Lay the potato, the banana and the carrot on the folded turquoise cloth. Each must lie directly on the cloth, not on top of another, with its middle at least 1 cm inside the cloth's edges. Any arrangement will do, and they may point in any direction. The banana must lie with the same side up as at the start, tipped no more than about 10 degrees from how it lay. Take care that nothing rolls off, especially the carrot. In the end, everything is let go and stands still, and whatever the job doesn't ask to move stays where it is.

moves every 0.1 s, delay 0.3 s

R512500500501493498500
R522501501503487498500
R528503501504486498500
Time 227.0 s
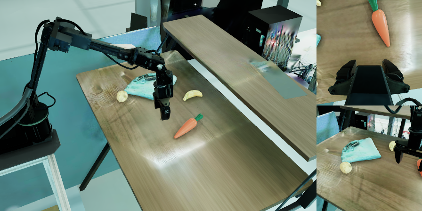C539 R501653430503600494469506595056

R527506501505486499500
R523506499504488500500
R519506498504491500500
R515505499504492501500
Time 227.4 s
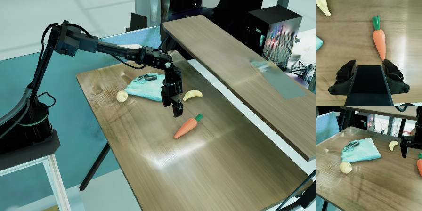C539 R511652431511599498450507587056

R507505499502496502500
R506505499502497502500
R506504500502496502500
R507504500503497501500
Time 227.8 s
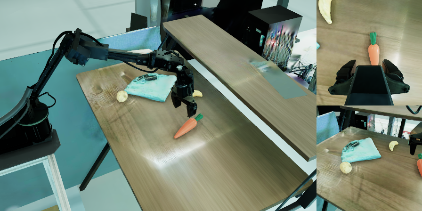C539 R520652431513599503439506579056

R505505500503497501500
R505505500502497502500
R505504499502497502500
R505504500502496502500
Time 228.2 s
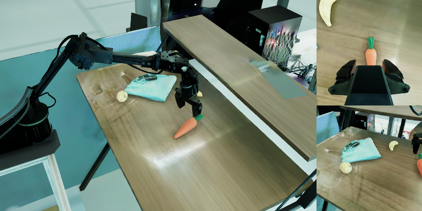C539 R523652431514599505434505575056

R501504500502498502500
R499505500
R498504500
R498504499
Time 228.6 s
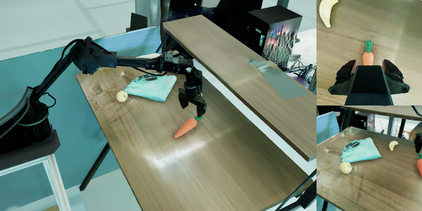C539 R526652431514599507430505571056

R498504500
R498503500
R498503500
R499502500
hold
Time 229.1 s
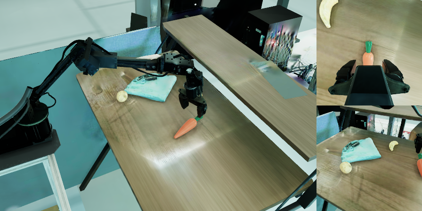C539 R526652431513599508430504571056

hold
hold
hold
R499515501
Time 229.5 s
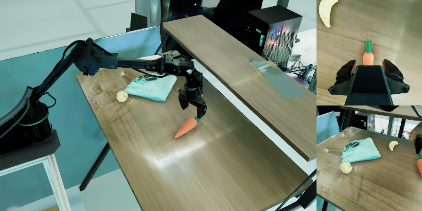C539 R526653431513599508430503571056

R500529501
R499531501
R498527501
R500521501
R501515501
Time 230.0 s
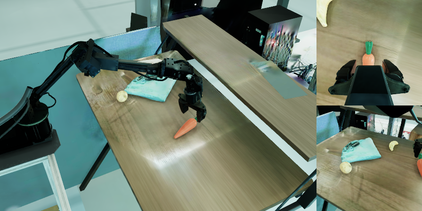C539 R526659431512599508430503571056

R500512501
R500507500500500500460
R501502501500500499460
R501500501500500499460
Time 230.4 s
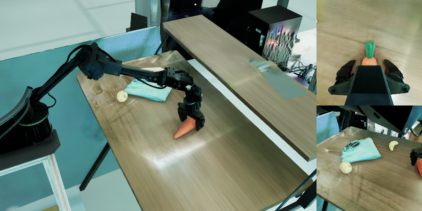C539 R525666431511599508430502571056

R501501501500500499473
R501501501500500499474
R501500501500500499474
hold
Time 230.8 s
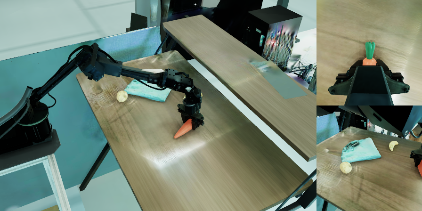C539 R525667431511599508430502571027

R501489500
R500478500
R497464505
R494452509
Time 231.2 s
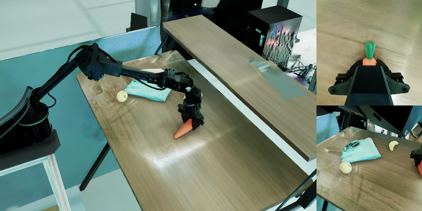C539 R526667431512599508430502571027

R497464508
R501483504
R500494502
R500497502
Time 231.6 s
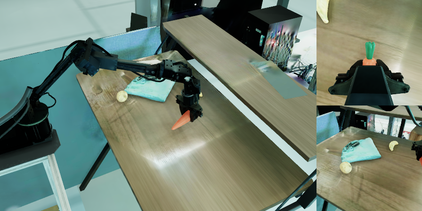C539 R524656431511599509430501572027

R500497502
R499498502
R500498502
R500498502
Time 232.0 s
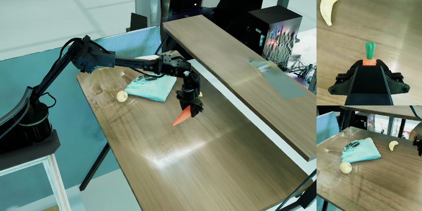C539 R524654431512599509431502572027

hold
hold
hold
hold
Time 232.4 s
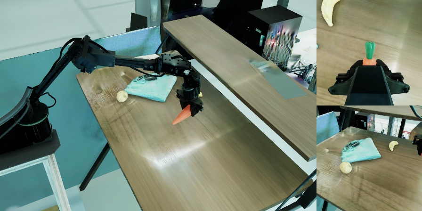C539 R524653431512599509431502572027

R491498512500494500490
R483496524500488500490
R481493527500486500490
R482493530500486499490
R481495531500485499490
R482496528500486499490
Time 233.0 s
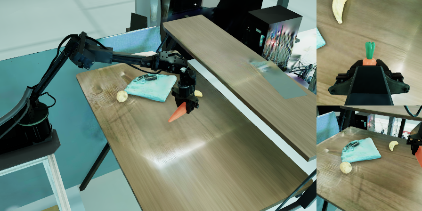C539 R519653436509599509425501566027

R481496529501487498490
R479498531501486499490
R481498528501486499490
R481498530501486499490
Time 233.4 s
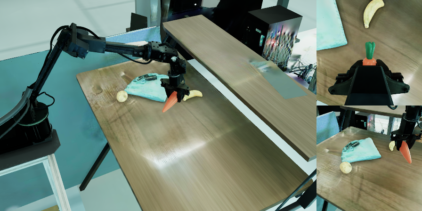C539 R512652447507599510414501551027

R479499531501485499490
R481499529501486499490
R481498529501486499490
R479499531501486499490
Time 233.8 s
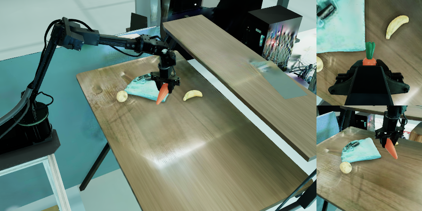C539 R505652458505599511406501534027

R480499529501487499490
R480499530501486500490
R479500531501485500490
R484500522501489500490
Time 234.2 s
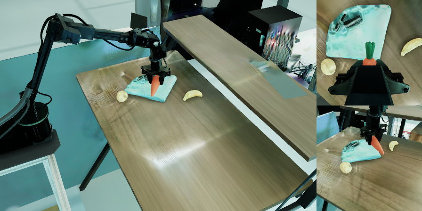C539 R497652470503599512401501516027

R484505520501490500490
R484509521501488500490
R486518519501489499490
R488526516500492500490
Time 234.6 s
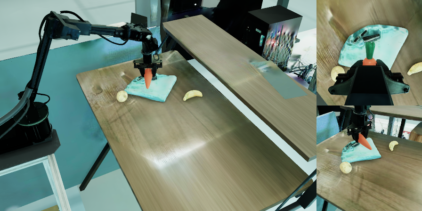C539 R490652480501599513400501499027

R493528507499496501490
R497525502
R498517500
R499512499
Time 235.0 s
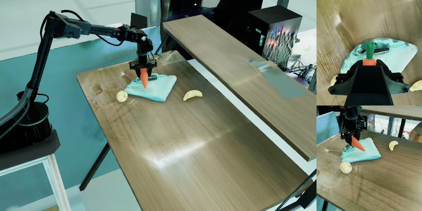C539 R486658487501599514401503487027

R499508499500499501514
R499505500501499501512
R500503500501500500509
R500502499
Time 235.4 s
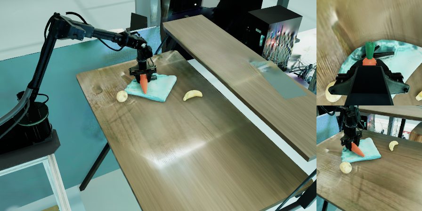C539 R486663487501599513401503486028

R499502499
R499502499
R500486499
R500471500
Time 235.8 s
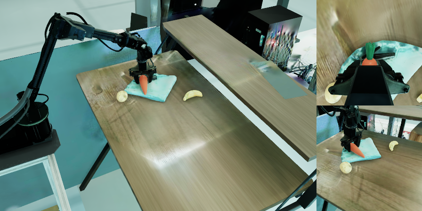C539 R486664487500599514401502486037

R499464497
R498463495
R492473486499504498519
R486484479496508499519
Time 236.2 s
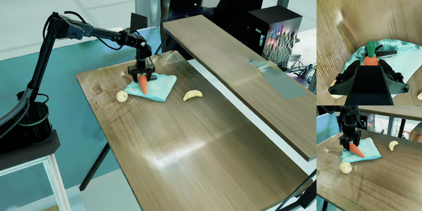C539 R484660486498599513401500485037

R481492474495510499510
R481497473494510499500
R485498477496508499500
R489500482497506498500
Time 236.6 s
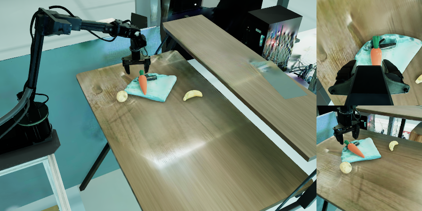C539 R479651482499599512400500492055

R491501484497506498500
R493502487497505499500
R495502489498504499500
R496501491498503499500
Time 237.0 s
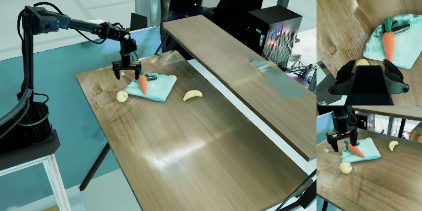C539 R472651474500600506400500503056

R497500491498503499500
R497500492498503499500
R497501492498503499500
R497501493
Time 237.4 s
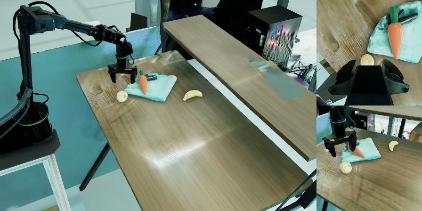C539 R469653471499600503400499508056

R498500494499502499500
R500499496
R502498497
R502498497
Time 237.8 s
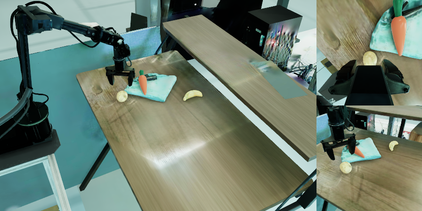C539 R467654469499600502401499510056

R502499497
R502499497
R501499498
hold
hold
